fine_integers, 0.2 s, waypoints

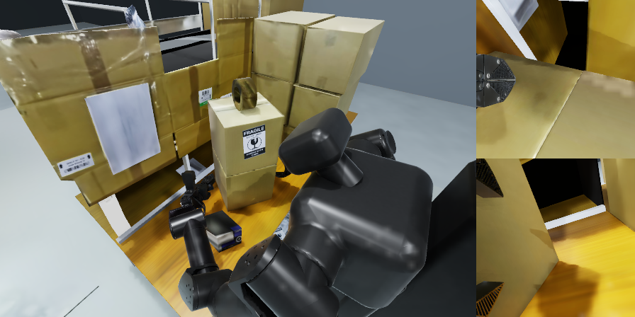R 392 -424 155, 87 4 -49, -48 29 -83, 103. L 552 -135 180, 36 -90 -25, -88 -42 24, 0. Camera -9 375 941, 46 -60 -65, -79 -61 0
39208,-42401,15466,-13174,17284,-7192,10300,55163,-13480,17984,17831,-9060,11582,0

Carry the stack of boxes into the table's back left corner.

39632,-42139,15477,-13025,17374,-7029,10300,55279,-14014,18149,17796,-9092,11599,0
